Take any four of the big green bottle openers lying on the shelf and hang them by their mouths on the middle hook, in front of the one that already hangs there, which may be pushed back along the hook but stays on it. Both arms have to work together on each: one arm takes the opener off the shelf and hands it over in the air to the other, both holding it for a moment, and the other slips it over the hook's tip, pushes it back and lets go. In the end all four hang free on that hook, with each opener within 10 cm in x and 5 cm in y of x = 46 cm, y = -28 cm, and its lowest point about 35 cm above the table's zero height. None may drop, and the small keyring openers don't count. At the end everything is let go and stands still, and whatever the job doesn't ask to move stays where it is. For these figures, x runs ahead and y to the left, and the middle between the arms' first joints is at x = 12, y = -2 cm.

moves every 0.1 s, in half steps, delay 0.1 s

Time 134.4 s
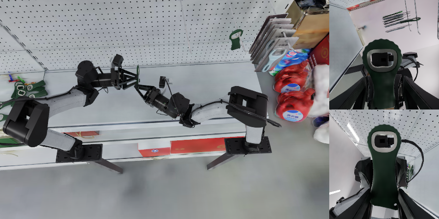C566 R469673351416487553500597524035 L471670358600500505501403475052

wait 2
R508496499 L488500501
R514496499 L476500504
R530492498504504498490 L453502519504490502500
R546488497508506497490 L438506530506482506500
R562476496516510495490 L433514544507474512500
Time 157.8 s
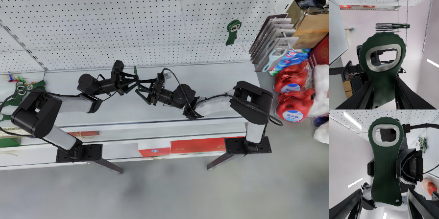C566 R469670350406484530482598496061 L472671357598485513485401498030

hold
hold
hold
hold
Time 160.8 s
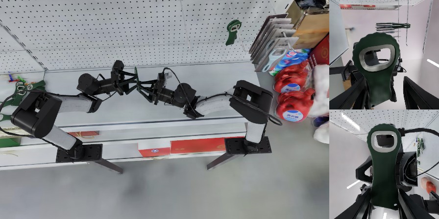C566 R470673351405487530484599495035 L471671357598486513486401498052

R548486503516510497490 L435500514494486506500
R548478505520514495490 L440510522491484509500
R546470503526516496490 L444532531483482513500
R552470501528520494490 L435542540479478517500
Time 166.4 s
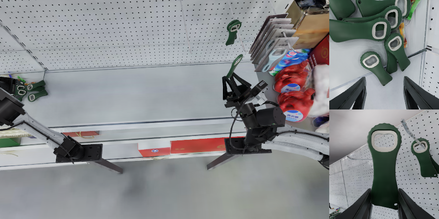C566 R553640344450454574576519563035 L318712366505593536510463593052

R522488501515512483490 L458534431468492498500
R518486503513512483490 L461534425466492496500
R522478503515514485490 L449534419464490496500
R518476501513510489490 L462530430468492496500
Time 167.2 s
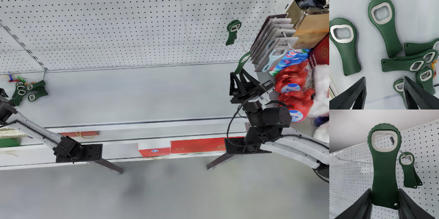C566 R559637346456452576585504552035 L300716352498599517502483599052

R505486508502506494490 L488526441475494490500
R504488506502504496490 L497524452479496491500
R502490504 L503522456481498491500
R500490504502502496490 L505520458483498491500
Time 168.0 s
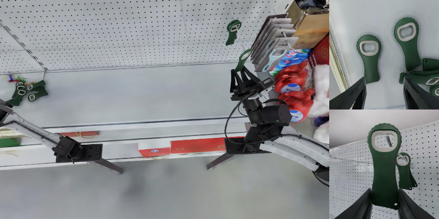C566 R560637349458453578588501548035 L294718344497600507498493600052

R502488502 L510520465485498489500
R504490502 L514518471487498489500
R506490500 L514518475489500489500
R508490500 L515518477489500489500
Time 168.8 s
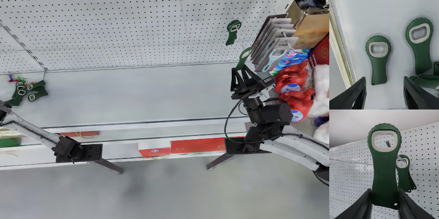C566 R560635349459454578588501547035 L294720341500600501496499600052

L506504496
L504504500
L504502500
L504504502
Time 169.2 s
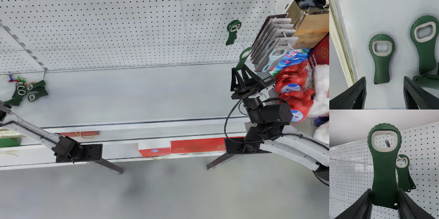C566 R560636349459454579588501547035 L294720340501600500496500600052

L502504502
L502502502
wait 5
R500496504 L498510500500502502500
R500494508500502500490 L498520500
R499496514498504498490 L498538496500506502500
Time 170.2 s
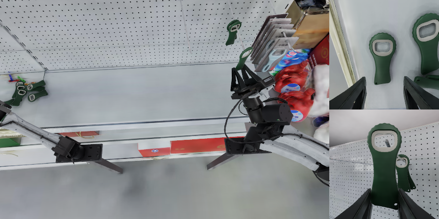C566 R561635349459454579589501546035 L295721339502600500496500600052

R495498518498506496490 L494548496502508502500
R497506524496508494490 L492548498502508504500
R496512526496510494490 L488544499502504506500
R500510540498510496490 L486530501502502506500
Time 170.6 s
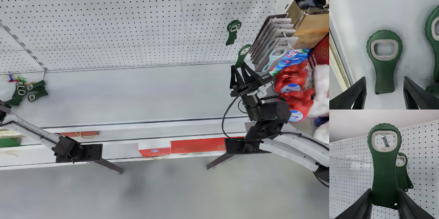C566 R560636352461457581591499542035 L297729339504600499499501600052

R499506550500508498490 L484522501
R496500566504504502490 L486510501
R488490561507496508490 L490506497
R485484545509492511490 L492504496
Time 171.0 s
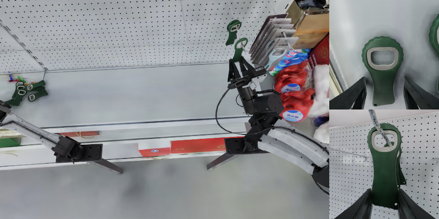C566 R561640363468461586594495533035 L296732339502600500499500600052

R484486533511490511490 L494504496
R488486525511490511490 L494504496
R492486526509492511490 L494504498
R493486522509494511490 L494504496
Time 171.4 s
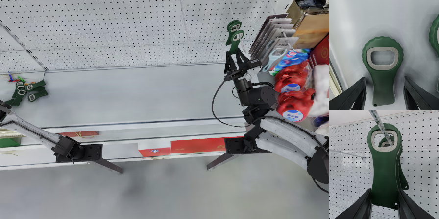C566 R560640371468458585594496534035 L296732339502600500499500600052

R493486514507494508490 L496502496
R495488510508494506490 L496504496
R497492512508496506490 L496502496
R497494512508496506490 L496504496
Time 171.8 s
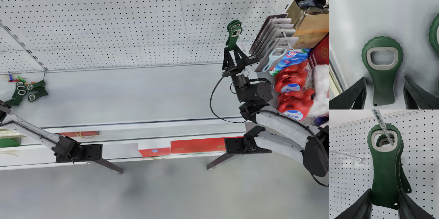C566 R559640374468456584594497534035 L296732339502600500499500600052

R495494514508496506490 L496504496
R497494510506496504490 L496504496
R498494506504496504490 L496504496500500500460
R498494500 L496502496500500500460
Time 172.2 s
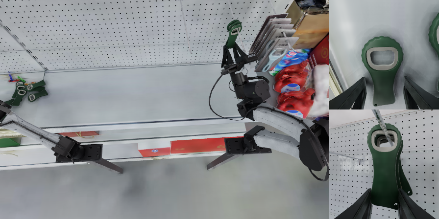C566 R558640377469454583594498534035 L295732339502600500500500600044

R498496498 L498502500500500500466
R498494498 L502502502500500500471
R498494498 L502502502500500500471
R498496498 L502502502500500500471
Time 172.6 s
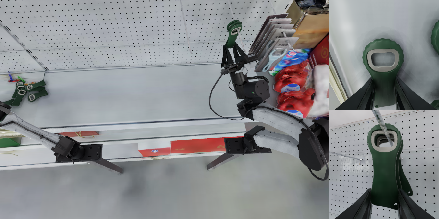C566 R558640377469454583594498534035 L295732338501600500500500600030

R500496498 L502502502
R500496498 L502502502
L502502502
L502502502
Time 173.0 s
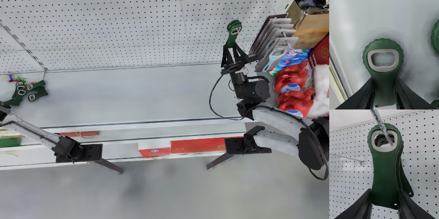C566 R558640377468453582593499535035 L295732338501600500500500600030

hold
L502502502
L502502502
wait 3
L502502502
hold
L502502502
R500500502500500500527 L502492502
R500500502500500500527 L502480502
R500500500500500498524 L506454506
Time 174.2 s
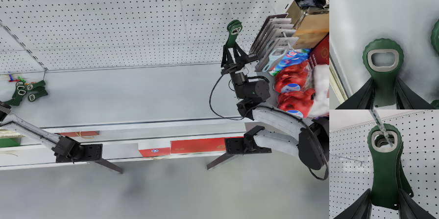C566 R558640377468452582593499536049 L295732338501600500500500600030

R500502500 L507428510502502500490
R504510492 L526418532510506501490
R507518484 L545414551518508501490
R507522480 L555418557520510499490
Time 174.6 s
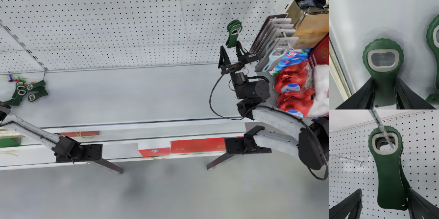C566 R558639376468452582593499536061 L295729338502600500500500600030

R504532474496500500500 L568418572526512500490
R500536472494498502500 L571422583530512502490
R498540468492498501500 L579430583532512500490
R500536474492498501500 L560434572530510502490
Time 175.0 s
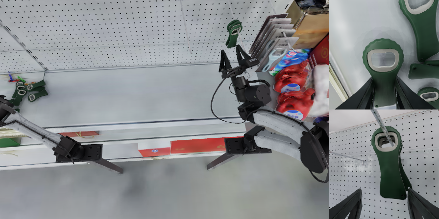C566 R559642373467452582593500537061 L305725345504600506506494600030

R493534480488496505500 L558434574532508502490
R483536485482494505500 L562432574534508500490
R471544486476490506500 L575432577536508498490
R476546493476492504500 L564432572532508500490
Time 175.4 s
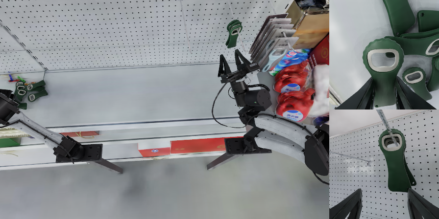C566 R557643369466452581591504541061 L314722353507599515512484598030

R474546496474492504500 L568430572534508500490
R470546498472490506500 L570430570534508498490
R462542494469488508500 L582430571536508496490
R470534496473490508500 L570432564532508496490
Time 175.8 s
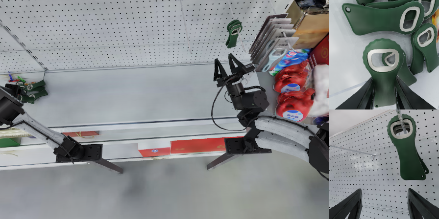C566 R552647367462459583588511546061 L324719360509597524517474595030

R470526496473490510500 L570430562534508494490
R468524496473490510500 L574430561534508494490
R460524492471488512500 L588430562537510492490
R466524496475490508500 L579432557533510492490
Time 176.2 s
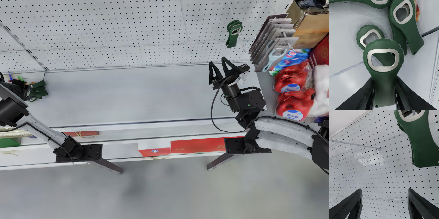C566 R547649366458466584584522550061 L334717366514593533520465591030

R466528496475490508500 L577430557535510492490
R464530496473488508500 L579430555535510490490
R456530491471486510500 L593428554535512488490
R464524494475488508500 L583430551533510490490
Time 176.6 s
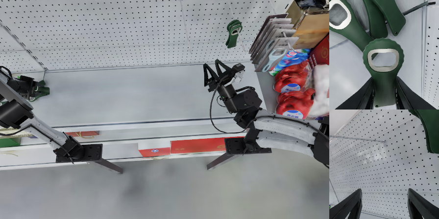C566 R541651364454472584579531553061 L344714371519589541524456586030

R464526494475488508500 L583428549533510490490
R464528492475488508500 L585428545533510488490
R457528489473486510500 L597426544535514486490
R465524490477488509500 L586430539533512486490
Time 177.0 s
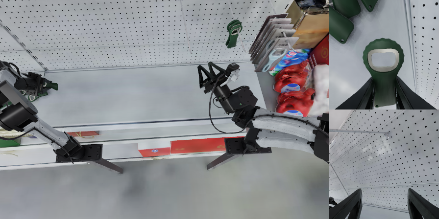C566 R535653363449478583573541555061 L356710376525585547527447581030

R465524490475488508500 L586428537533512486490
R463524490475486508500 L588428536533512484490
R455524487473484510500 L602424536533516482490
R463524490477488509500 L588426534531514484490
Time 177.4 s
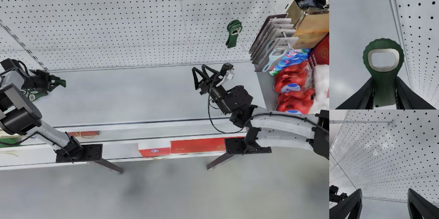C566 R530655362445484582566551555061 L367707379532579553528439574030

R461524486475486508500 L588426530533514484490
R459524485475484508500 L591426526533514482490
R455522483473482510500 L603424522533518480490
R461522484477484509500 L589424524531516482490
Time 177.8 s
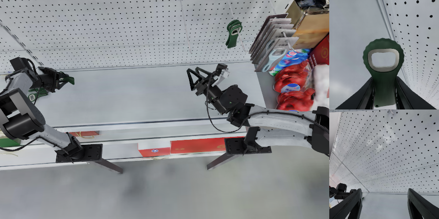C566 R524656361441489580560561553061 L379704381540572557529432567030

R459524481477484509500 L589424522531516482490
R455524481477482509500 L593424516531516480490
R449522481475480510500 L607422513531520478490
R457520481479482509500 L589424512529518480490
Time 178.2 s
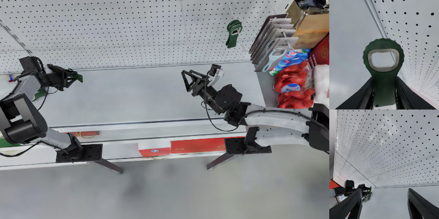C566 R519659360436494576552569550061 L391701382548565559529425559030

R457518479477482509500 L588420509531518480490
R455520477477480509500 L592422506531520480490
R449520477475480510500 L604420500531522478490
R459522479479482509500 L592420502529520480490
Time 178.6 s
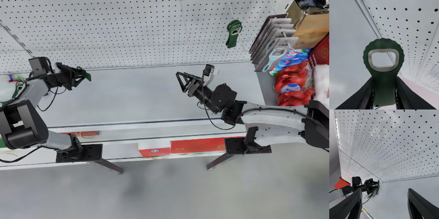C566 R513660358431497572544577546061 L403698382556557560528419552030

R457522479477482509500 L588418499529520478490
R457518477477482511500 L590418496529522478490
R449516477475480512500 L603418488532524476490
R457516477479482509500 L589420487529522478490
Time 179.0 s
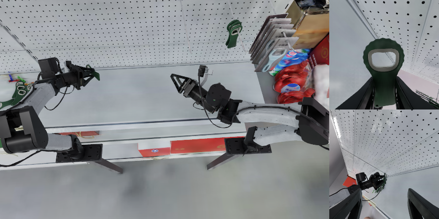C566 R507663357426500567537584541061 L415695382564549559526414544030

R459518477479482509500 L585416485529522478490
R457514475477480511500 L587412483530524476490
R449516475475478512500 L600412478532528476490
R457514475479482511500 L588418477529526478490
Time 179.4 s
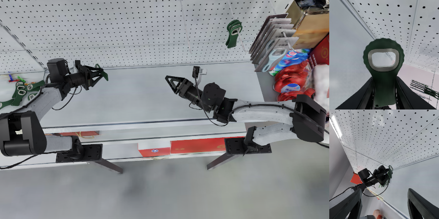C566 R501665355421503561530589534061 L427691380572541557523410536030

R457514475479482511500 L584416473530524476490
R456508473479480513500 L584414469530526476490
R449504475477480517500 L595410462532528474490
R459502475481482515500 L580412467530526476490
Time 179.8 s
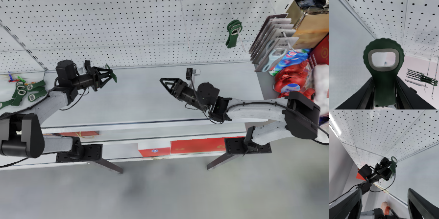C566 R495668354417506555524594526061 L439689376580532551519406529030

R459504475481482515500 L576412465530526476490
R458502473481482517500 L579412461530526474490
R450502473479480519500 L589414449530530474490
R457502475483482515500 L575424455525528478490
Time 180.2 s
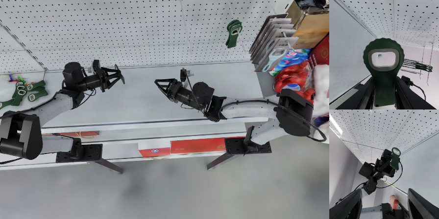C566 R490670352413506548516597517061 L450684372587521544514403519030

R461500476483482515500 L565426460523524477490
R465496476485484515500 L556430463521522477490
R465496478485484515500 L557434459521522479490
R469498478487486511500 L553438459519522481490
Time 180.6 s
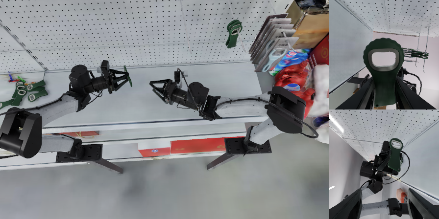C566 R484671350409505542510599509061 L460680367592513536508401513030

R473498478489488509500 L542438465519518481490
R477496481491490509500 L534442470519514483490
R479498481494490508500 L528446472517514485490
R481500483494492508500 L526448474515512487490
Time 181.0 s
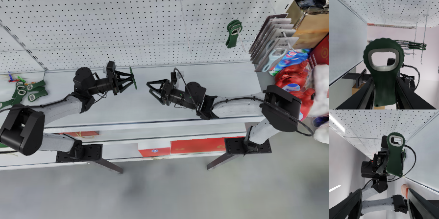C566 R481671349408504538506600503061 L465678363595507530504400509030

R483500483496492506500 L524448475515512487490
R483498483496492506500 L526450474515514487490
R483498483496492506500 L524452475515512487490
R483498485498492506500 L522452475513512489490
